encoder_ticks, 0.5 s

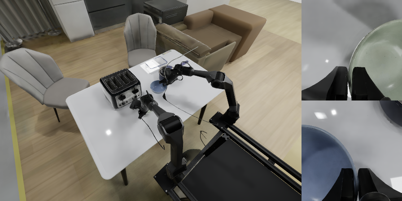R joints 26 123 -114 -7 58 47, 486 -90 111, 39 6 -92, -25 -95 -16, 3. L joints -13 113 -82 2 50 -47, 411 192 77, 28 -5 -96, 44 -88 18, 4. Camera -25 486 893, 47 -39 -79, -64 -77 0
2342,3451,756,1965,2709,2585,3,1898,3335,1112,2069,2616,1514,4

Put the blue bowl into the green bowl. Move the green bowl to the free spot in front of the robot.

2332,3432,739,1974,2727,2576,0,1898,3327,1111,2071,2620,1509,0
